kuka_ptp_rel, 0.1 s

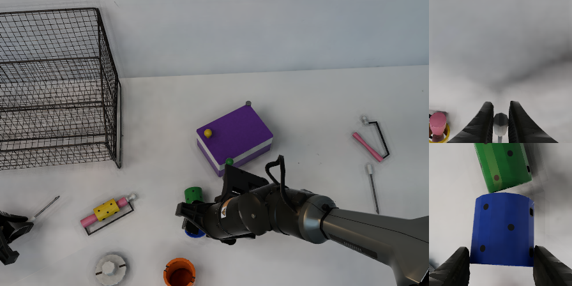R joints 45 101 -51 27 19 34, 247 7 63, 18 45 -87, -19 -86 -48, 43. L joints 36 100 -36 -59 43 -49, 274 340 40, 39 -42 -82, 72 69 -1, 9. Camera 10 -6 783, 49 -3 -87, -6 -100 0

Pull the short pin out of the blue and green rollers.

R: PTP_REL {A1 -0.15, A2 0.36, A3 -0.11, A4 0.14, A5 0.27, A6 0.84}
R: GRIP(31.9)
L: PTP_REL {A1 -0.13, A2 1.08, A3 0.23, A4 -1.57, A5 -0.72, A6 1.85}
L: GRIP(4.3)
